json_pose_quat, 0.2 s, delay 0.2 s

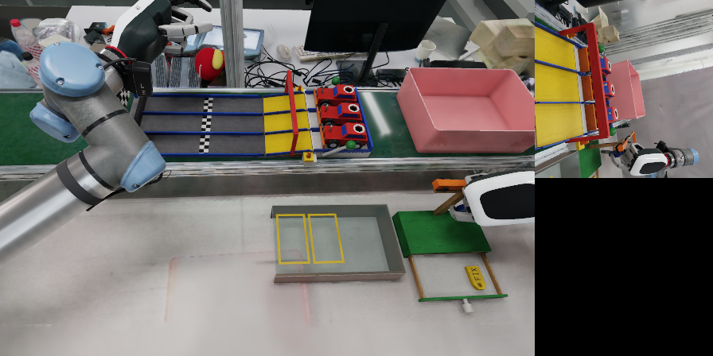R 473 -607 181, 25 -34 -91, 2 94 -34, 65, tips -19 101 199, -15 179 200, -17 126 121, -38 126 106, -58 118 91. L 811 42 466, 5 -99 15, 100 5 0, 53, tips 6 102 197, 2 169 198, 8 123 121, 30 123 107, 51 116 93. Camera 183 -26 823, 52 -8 -85, -7 -100 5
{"right": {"position": [0.473, -0.607, 0.181], "rotation": [0.126, -0.013, 0.977, -0.174], "gripper": 0.065, "thumb": [-0.019, 0.101, 0.199], "index": [-0.015, 0.179, 0.200], "middle": [-0.017, 0.126, 0.121], "ring": [-0.038, 0.126, 0.106], "little": [-0.058, 0.118, 0.091]}, "left": {"position": [0.811, 0.042, 0.466], "rotation": [0.549, 0.447, 0.472, -0.525], "gripper": 0.053, "thumb": [0.006, 0.102, 0.197], "index": [0.002, 0.169, 0.198], "middle": [0.008, 0.123, 0.121], "ring": [0.030, 0.123, 0.107], "little": [0.051, 0.116, 0.093]}}

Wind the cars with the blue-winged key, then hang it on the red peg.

{"right": {"position": [0.476, -0.606, 0.179], "rotation": [0.134, -0.015, 0.975, -0.174], "gripper": 0.019}, "left": {"rotation": [0.549, 0.448, 0.472, -0.525], "gripper": 0.058, "index": [0.003, 0.168, 0.198]}}
